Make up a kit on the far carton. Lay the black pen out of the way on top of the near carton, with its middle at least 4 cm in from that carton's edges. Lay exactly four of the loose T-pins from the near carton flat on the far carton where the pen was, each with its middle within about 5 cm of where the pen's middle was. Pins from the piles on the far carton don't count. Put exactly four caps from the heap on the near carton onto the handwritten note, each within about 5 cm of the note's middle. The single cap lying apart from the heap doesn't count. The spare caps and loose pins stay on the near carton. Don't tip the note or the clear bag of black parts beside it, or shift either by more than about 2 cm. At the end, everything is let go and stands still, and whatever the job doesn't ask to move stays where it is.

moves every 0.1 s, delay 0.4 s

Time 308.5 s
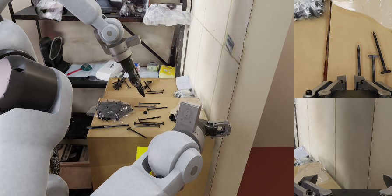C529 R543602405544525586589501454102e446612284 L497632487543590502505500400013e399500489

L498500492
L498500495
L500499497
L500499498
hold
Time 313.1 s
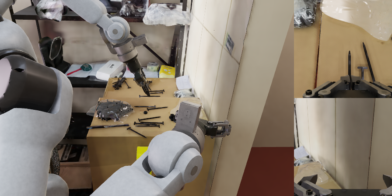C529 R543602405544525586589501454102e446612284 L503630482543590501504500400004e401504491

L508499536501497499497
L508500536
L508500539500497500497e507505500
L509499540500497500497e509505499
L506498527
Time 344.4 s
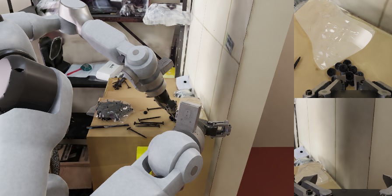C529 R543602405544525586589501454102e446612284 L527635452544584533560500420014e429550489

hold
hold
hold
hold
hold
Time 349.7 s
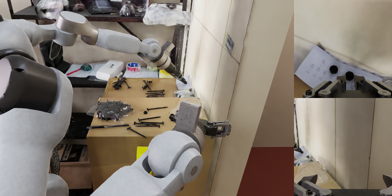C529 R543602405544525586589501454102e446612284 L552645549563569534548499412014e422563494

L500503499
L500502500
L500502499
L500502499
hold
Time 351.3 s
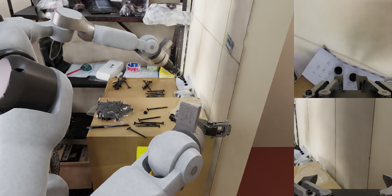C529 R543602405544525586589501454102e446612284 L549639549563569535548500412021e417559498

L490493460499506502500
L491496460499505502500
L491498460499505502500
L491498461499505502500e493484502
L490497463499505502500e494482501
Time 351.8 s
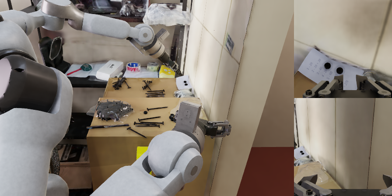C529 R543602405544525586589501454102e446612284 L543629537563572530543501410021e407550504

L490497464500505502500
L489499463499505502500
L489499462499505503500
L490498463499505503500
L491497463499505502500e499485498
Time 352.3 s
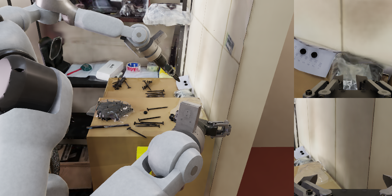C529 R543602405544525586589501454102e446612284 L538628518562574524535501406021e403544505

L489498464499504502500e499484498
L489498464500505502500
L490499461499505502500
L490499462499505502500
L490498462499505502500
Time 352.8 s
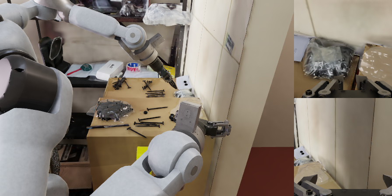C529 R543602405544525586589501454102e446612284 L532628501560578518528501404021e402540506

L490497461499505502500e505486495
L491497462499505502500e507484494
L490498463500505503500
L488500464500505503500
L490498466499505502500
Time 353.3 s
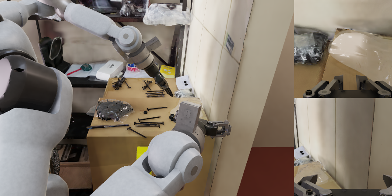C529 R543602405544525586589501454102e446612284 L526629483558580513521500402021e402537505

L494498478499503501500
L495498482
L495498482e506489494
L495497480e506487493
L496498486500502500500
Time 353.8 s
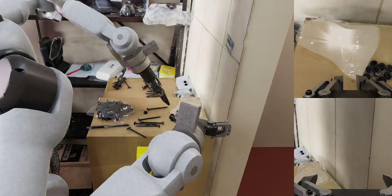C529 R543602405544525586589501454102e446612284 L521629465555583507513500401021e405532502

L496500489
L497499491
L497499491
L498498491
L498498491
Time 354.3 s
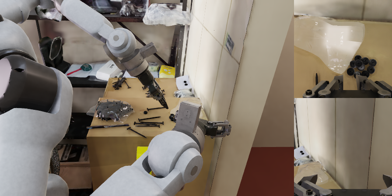C529 R543602405544525586589501454102e446612284 L520628459555583506512500401021e407529501

L498498491500501501500
L498498494
L500497498
L500498500
L500498500
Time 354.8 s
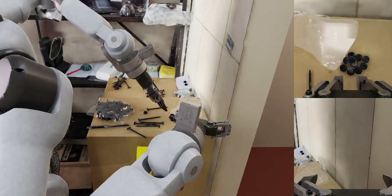C529 R543602405544525586589501454102e446612284 L518629455555584506512500401021e408529500

L500498500
L500498500
hold
hold
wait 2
L507503501
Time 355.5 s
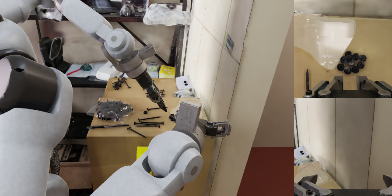C529 R543602405544525586589501454102e446612284 L518628454555584506511500401021e409529499

L514505501
L521511502
L525515504
L516511504
L510509504
L509511502
L507512501
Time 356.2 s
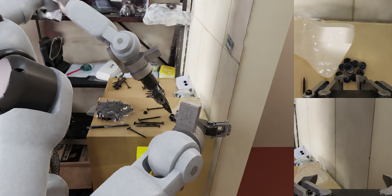C529 R543602405544525586589501454102e446612284 L524631454555584505510500401021e412530498

L505508502
L503504501500499499479
L501503500500500500479e500506501
L499503500500500500487
L499503500500500500487
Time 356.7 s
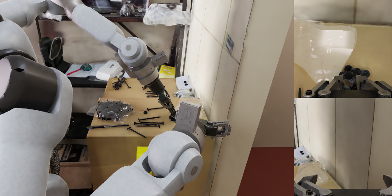C529 R543602405544525586589501454102e446612284 L529635455555584506511500401021e417534496

L499502500500500500487
L499502500
L499502500
L499498500
L499493500
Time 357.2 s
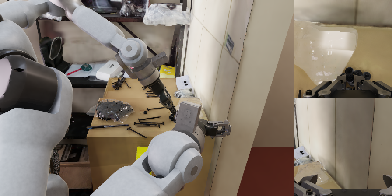C529 R543602405544525586589501454102e446612284 L529635455555583506511500401014e417535497

L500483500
L502473500
L503480500
L502492500
hold
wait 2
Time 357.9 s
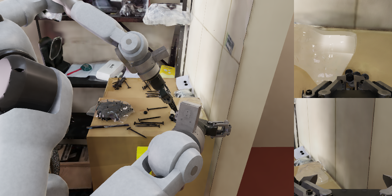C529 R543602405544525586589501454102e446612284 L529630455555583506511500401014e415532497

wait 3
L501498509
L502498518
L504498530501498499490
L505498535501497499490
L505499538501496498490
L505499539501495497490
L504501538501495497490
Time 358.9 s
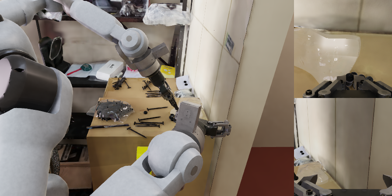C529 R543602405544525586589501454102e446612284 L529628459555583506511500401014e414532498

L504503536501495498490e494499503
L504503537500495498490e495499502
L505501538501495497490
L505501541501494497490
L504504537501495498490
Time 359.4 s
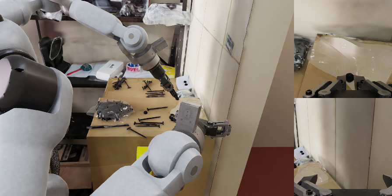C529 R543602405544525586589501454102e446612284 L532628477558581511517501402014e409533501

L504504538501495498490
L504503538501495497490
L504503539501495497490
L503504538501495498490
L504504538501495498490
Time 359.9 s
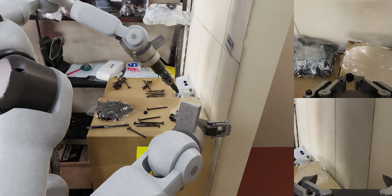C529 R543602405544525586589501454102e446612284 L534629495560578516525501403014e406534502

L504503539501495497490
L503504540501495497490
L503504539501494497490
L503504539501494498490
L503503540501495498490
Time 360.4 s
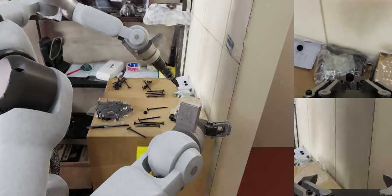C529 R543602405544525586589501454102e446612284 L537630514562575523533501406014e405537504

L504503540501495497490
L504504540501495497490
L504505537501495498490
L506508536501496498490
L507513535501497498490
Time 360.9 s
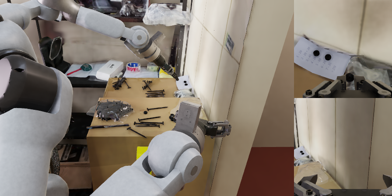C529 R543602405544525586589501454102e446612284 L538631531563572528541500409014e406541504

L506515535501496499490
L503508522501497500490
L504510513
L506515509
L505519508
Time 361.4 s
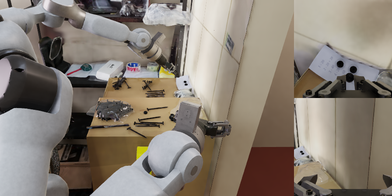C529 R543602405544525586589501454102e446612284 L542635548564569533546499411014e410547502

L503513509
L503510509
L502509506
L502508504
L502507505
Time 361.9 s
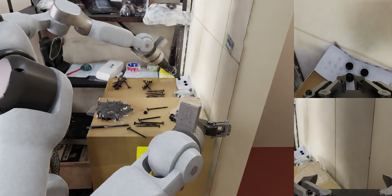C529 R543602405544525586589501454102e446612284 L544641553564569534548499412014e416554499

L502506504
L501507503
L501506502
L501505501501500500514
L500503501501500500508
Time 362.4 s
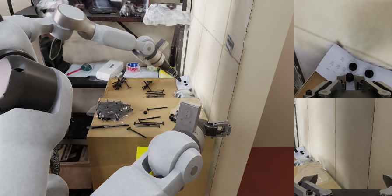C529 R543602405544525586589501454102e446612284 L546644555564569534548499412014e419557497

L500502500500500500505
hold
hold
hold
hold
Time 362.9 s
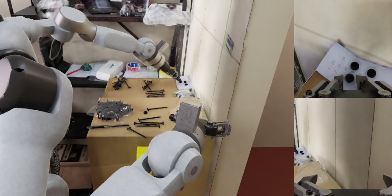C529 R543602405544525586589501454102e446612284 L546646556564569535548499412021e420559496

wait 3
L497492499
L495484497
L492472495500502500500
L491468491
L490469485500506501500
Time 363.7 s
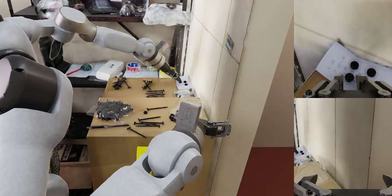C529 R543602405544525586589501454102e446612284 L546646556564569534548499412021e420558496

L491473477500511502500
L490480472501513503500
L489486470501513504500
L491494464500514504500
L493497464500514504500
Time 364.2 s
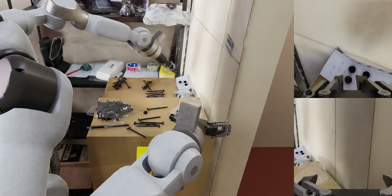C529 R543602405544525586589501454102e446612284 L541632551565570529540501409021e411546502

L492500465500514504500
L493499465501514503500
L492499467501513503500
L493499465500514504500
L493499466500514504500
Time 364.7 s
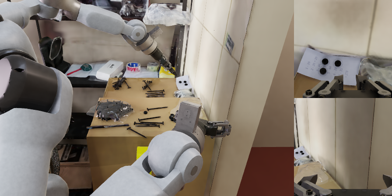C529 R543602405544525586589501454102e446612284 L537628536566574516519504402021e405538504

L493499466501513503500
L493499464501514503500
L493499463501514504500
L494498465501514504500e507485492
L494499465500514503500
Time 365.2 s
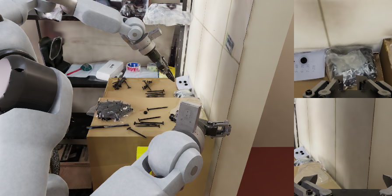C529 R543602405544525586589501454102e446612284 L532629517562578499492505400021e404532503

L494499467501514503500
L493500467501513504500
L494498463501514504500
L493498463501515503500
L495499477500509502500
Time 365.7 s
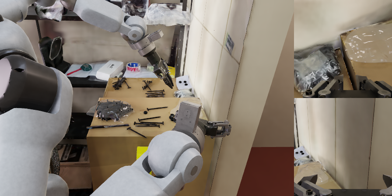C529 R543602405544525586589501454102e446612284 L528629499555582485467505406021e407526500

L495499477500509502500
L493499470501513503500
L496498470501512503500
L495499471501511503500
L494499470501512503500e506503497
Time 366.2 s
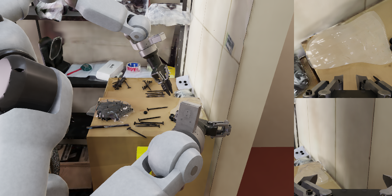C529 R543602405544525586589501454102e446612284 L525629485546585476449504414021e410523497

L495498470501512503500e506505498
L496499473499507501500
L497500480499503500500
L496500483500502501500
L497498486
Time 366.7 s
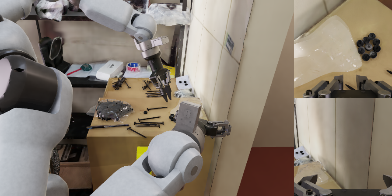C529 R543602405544525586589501454102e446612284 L522629470535588469431502428021e414522493

L499497487500502500500
L498498490e498503503
L498498491e498504503
L498500491499501500500
L498500491
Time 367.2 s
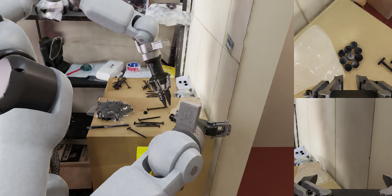C529 R543602405544525586589501454102e446612284 L520629461532589467427500431021e416522493

L498500492500502500500
L499500494
L500499497
L500498499
hold
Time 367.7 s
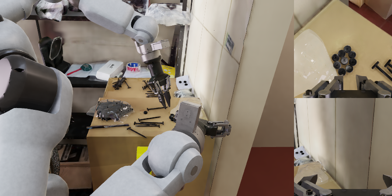C529 R543602405544525586589501454102e446612284 L519629458531589466426500433021e415522493

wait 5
L505503494
L510506488
L515512481
L517516481
L511511488
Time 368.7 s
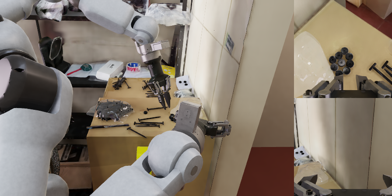C529 R543602405544525586589501454102e446612284 L519629456531589466425500434021e416523493

L507509495e506513500
L507511497e505515502
L504511496
L503507498
L503503501500499500479
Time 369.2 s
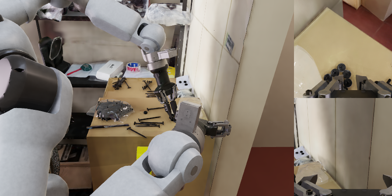C529 R543602405544525586589501454102e446612284 L525634449531589466425501434021e423527489

L501503501500499500479
L500502501500500500487
L500501500500500501487
L500502500500500501487
hold
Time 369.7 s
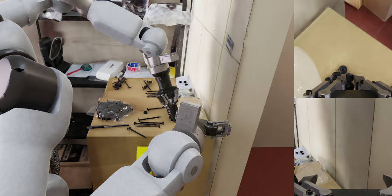C529 R543602405544525586589501454102e446612284 L526637447531589466425500434014e424530490

hold
L499497501
L499492501
L500482501
L500474500
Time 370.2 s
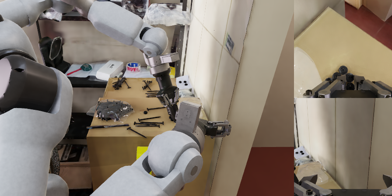C529 R543602405544525586589501454102e446612284 L527637447530589466425500434014e424530489

L501482499
L500493499
hold
hold
hold
hold
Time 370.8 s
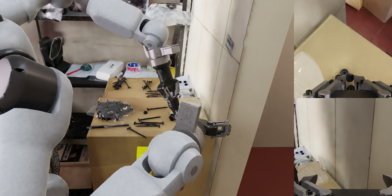C529 R543602405544525586589501454102e446612284 L527630448531589466425500434014e423526489

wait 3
L502498509
L503497517500499499490
L506497531500494498490
L505497536500491498490
L506498538500487498490
L505499536500485498490
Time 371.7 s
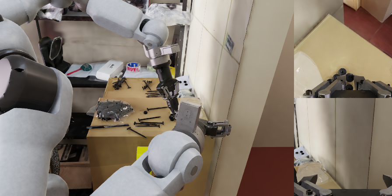C529 R543602405544525586589501454102e446612284 L527629450530589465425500434014e422526490

L504500535499485497490
L504501533499486497490
L503503533499485498490
L504503532499485498490
L504504533500485497490
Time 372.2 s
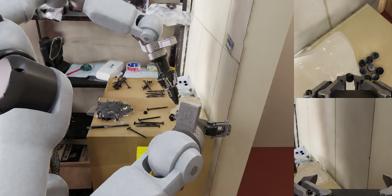C529 R543602405544525586589501454102e446612284 L530628467540587472440502420014e416527494

L504505534500485497490e494499503
L503504533499486498490e497496501
L504503536500486498490
L506502538500485497490
L504505538500484497490
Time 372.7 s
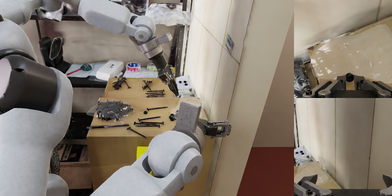C529 R543602405544525586589501454102e446612284 L532628485551585484465503406014e410531500

L505504536500484497490e500500500
L504503535499485497490e503498498
L505502538501485498490
L505502538501485497490
L505504536500485497490
